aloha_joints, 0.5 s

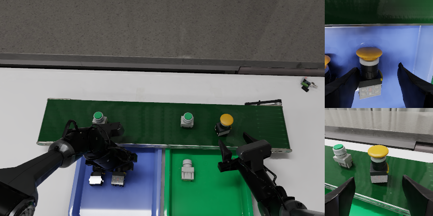R joints 2 92 -13 -20 -57 8, 332 -215 122, 91 30 -30, 31 -95 0, 66. L joints -22 104 -53 -28 41 -2, 272 96 44, 0 -31 -95, -1 -95 31, 54. Camera 17 -7 871, 48 -1 -88, 1 -100 2
[-0.392, 1.814, -0.933, -0.491, 0.715, -0.034, 0.54, 0.034, 1.602, -0.222, -0.354, -0.990, 0.137, 0.66]

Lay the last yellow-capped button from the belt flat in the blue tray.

[-0.036, 1.478, -0.677, -0.494, 0.804, -0.031, 0.55, 0.034, 1.602, -0.222, -0.354, -0.990, 0.137, 0.66]
